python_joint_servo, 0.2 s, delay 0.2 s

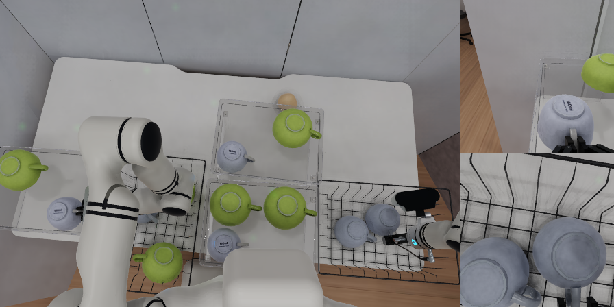R joints 52 49 -15 102 -109 19 48, 194 -386 50, 0 -3 -100, 22 -98 3, 29. L joints -95 -88 30 -104 85 -68 -194, 183 437 170, -11 81 -58, 99 13 0, 8. Camera 104 59 1032, 29 3 -96, 9 -100 0
right.servo_j([0.912, 0.848, -0.269, 1.786, -1.903, 0.338, 0.835])
right.gripper.move(0.029)
left.servo_j([-1.655, -1.535, 0.531, -1.810, 1.486, -1.188, -3.391])
left.gripper.move(0.008)

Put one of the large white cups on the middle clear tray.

right.servo_j([0.883, 0.887, -0.257, 1.749, -1.937, 0.333, 0.858])
right.gripper.move(0.025)
left.servo_j([-1.642, -1.551, 0.534, -1.790, 1.491, -1.185, -3.391])
left.gripper.move(0.000)
